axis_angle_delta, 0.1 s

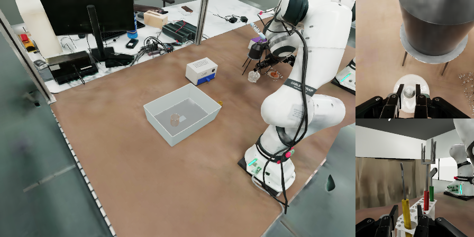R 256 -124 159, -84 54 4, 54 84 1, 35. L 410 24 89, 48 -11 -87, -23 -97 -1, 23. Camera -57 1133 788, 48 -45 -76, -62 -78 7

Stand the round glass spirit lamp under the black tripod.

right position: 0.0 0.0 0.0; rotation: -0.43 -0.39 0.81 0.1; gripper: 3.6
left position: 0.3 -1.4 -0.1; rotation: -0.86 -0.31 0.41 0.8; gripper: 0.0
